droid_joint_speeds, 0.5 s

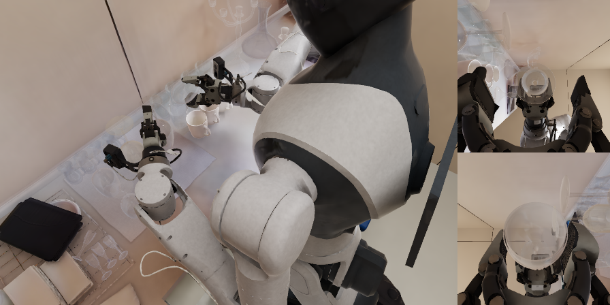R joints -163 47 138 -129 70 -31 -57, 447 -32 289, 85 52 1, 1 0 -100, 69. L joints 96 -80 -92 -129 -13 22 -33, 429 126 288, 79 -62 -1, 0 -1 100, 94. Camera -59 395 815, 38 -48 -79, -79 -62 0

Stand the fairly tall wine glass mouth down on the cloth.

[0.00, 0.00, 0.00, 0.00, 0.00, 0.00, 0.00, 0.62, -0.08, -0.09, 0.25, 0.01, 0.17, 0.05, 0.16, 0.21]
